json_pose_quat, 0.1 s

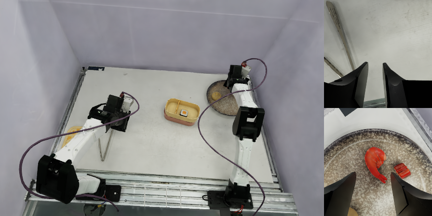R 624 -406 68, 61 -48 -62, -59 -81 4, 57. L 291 224 121, 48 -13 -87, -26 -96 0, 25. Camera -123 32 950, 54 0 -84, 5 -100 3
{"right": {"position": [0.624, -0.406, 0.068], "rotation": [0.152, 0.859, -0.272, 0.406], "gripper": 0.057}, "left": {"position": [0.291, 0.224, 0.121], "rotation": [0.036, 0.957, -0.128, 0.256], "gripper": 0.025}}

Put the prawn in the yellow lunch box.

{"right": {"position": [0.638, -0.415, 0.076], "rotation": [0.138, 0.848, -0.275, 0.431], "gripper": 0.058}, "left": {"gripper": 0.026}}
